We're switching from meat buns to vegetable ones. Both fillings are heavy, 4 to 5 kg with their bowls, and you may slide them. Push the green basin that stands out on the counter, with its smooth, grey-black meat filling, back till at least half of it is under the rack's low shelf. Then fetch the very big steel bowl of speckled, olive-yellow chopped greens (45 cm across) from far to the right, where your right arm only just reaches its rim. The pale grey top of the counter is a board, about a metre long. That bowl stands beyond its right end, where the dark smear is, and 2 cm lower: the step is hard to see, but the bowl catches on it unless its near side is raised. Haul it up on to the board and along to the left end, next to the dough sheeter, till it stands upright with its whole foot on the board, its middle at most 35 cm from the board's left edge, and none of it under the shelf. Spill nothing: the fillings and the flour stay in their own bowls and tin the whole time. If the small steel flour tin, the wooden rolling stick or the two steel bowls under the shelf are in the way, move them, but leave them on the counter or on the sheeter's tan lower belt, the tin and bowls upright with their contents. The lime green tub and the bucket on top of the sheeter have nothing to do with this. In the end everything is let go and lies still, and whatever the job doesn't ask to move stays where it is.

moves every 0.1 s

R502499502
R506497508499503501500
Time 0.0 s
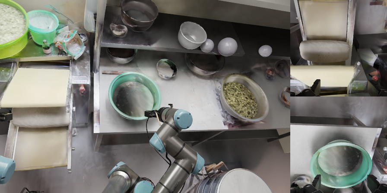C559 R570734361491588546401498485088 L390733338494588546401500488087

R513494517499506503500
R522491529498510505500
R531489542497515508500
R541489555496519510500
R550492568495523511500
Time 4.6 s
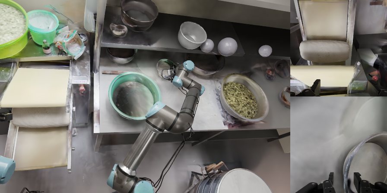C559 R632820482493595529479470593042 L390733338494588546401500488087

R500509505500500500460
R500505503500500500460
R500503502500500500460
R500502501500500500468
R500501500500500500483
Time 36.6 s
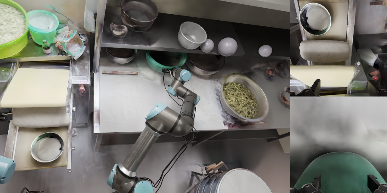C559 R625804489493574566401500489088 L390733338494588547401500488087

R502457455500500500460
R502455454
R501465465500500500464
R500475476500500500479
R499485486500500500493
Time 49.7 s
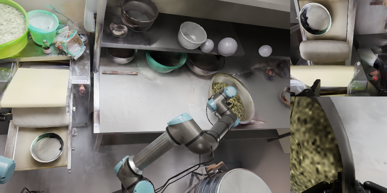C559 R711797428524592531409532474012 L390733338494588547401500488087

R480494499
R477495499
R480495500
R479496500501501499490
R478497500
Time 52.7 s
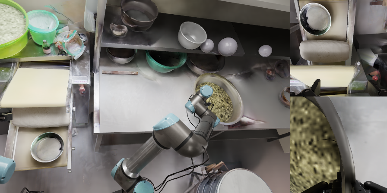C559 R676799425530591530409536480013 L390733338494588547401500488087

R477496499
R476496499501500498490
R475496499
R475496499502501498490
R479495499
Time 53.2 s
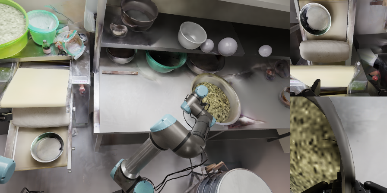C559 R668799424531590530409537481013 L390733338494588547401500488087

R479495499
R479495499
R477495499
R476495499501500498490
R475495499
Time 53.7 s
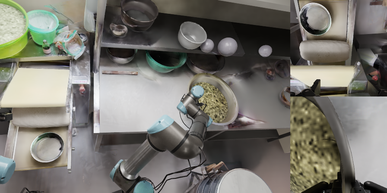C559 R662799423532590531409538482013 L390733338494588547401500488087

R475495499
R479495499
R479495499501501498490
R479495499
R478495499
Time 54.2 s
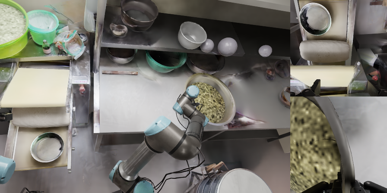C559 R656799423533589530410539482012 L390733338494588547401500488087

R476495499
R475495498
R475495498
R479495499
R479495499
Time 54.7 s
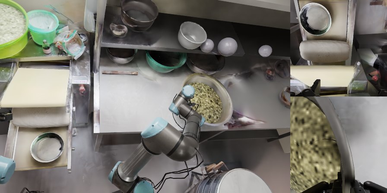C559 R649799422534589530410540483012 L390733338494588547401500488087

R479495499
R477495499
R476495498
R475495498501501499490
R475495498
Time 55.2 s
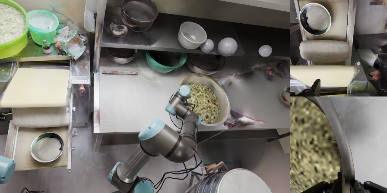C559 R643799421534589530410540483012 L390733338494588547401500488087

R479495499
R479495499
R479495499
R478495498
R476496498
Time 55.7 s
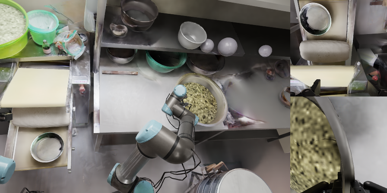C559 R637799420535589530410540484012 L390733338494588547401500488087

R475496498
R475496498
R479495499
R479495499
R479495499
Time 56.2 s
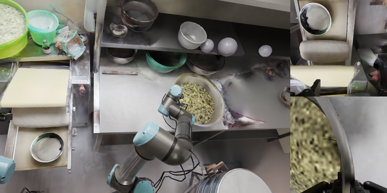C559 R629799419535589530410540484012 L390733338494588547401500488087

R477495499
R476496498
R475496498501501499490
R474496498
R479496499
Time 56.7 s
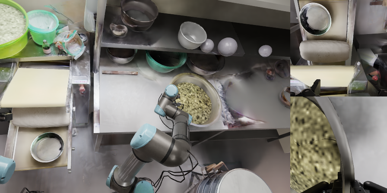C559 R623799418535589529410541484012 L390733338494588547401500488087

R479495499
R479495499
R477495498
R476496498
R475496498
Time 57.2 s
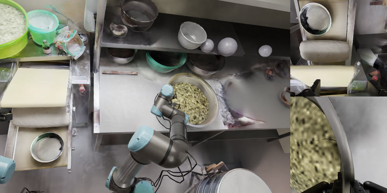C559 R617799418536589529410541485011 L390733338494588547401500488087

R475496498
R479496498
R479496498
R478496498
R477496498
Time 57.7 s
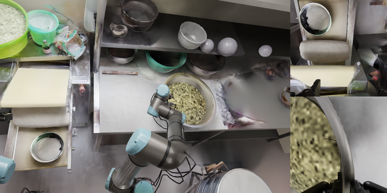C559 R610799417536589529410541485011 L390733338494588547401500488087

R475496498
R475496498
R474496498
R479496499
R479496498
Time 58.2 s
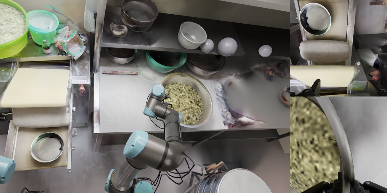C559 R603799416536589529410541485011 L390733338494588547401500488087

R479496498501500499490
R477496498
R476496498
R475496498
R475496498
